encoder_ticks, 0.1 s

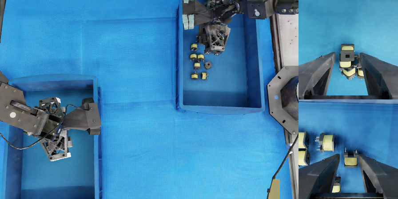R joints -39 9 40 20 31 -56, 194 -180 29, 0 26 -96, 100 0 0, 23. L joints -20 0 45 -1 44 -34, -95 214 44, -1 0 -100, -97 -24 0, 30. Camera -163 9 802, 21 -4 -98, 0 -100 4
1601,2147,2503,2278,2398,1416,23,1816,2049,2564,2038,2553,1667,30

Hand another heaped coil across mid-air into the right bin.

1600,2130,2499,2271,2409,1429,23,1820,2059,2569,2035,2538,1673,30
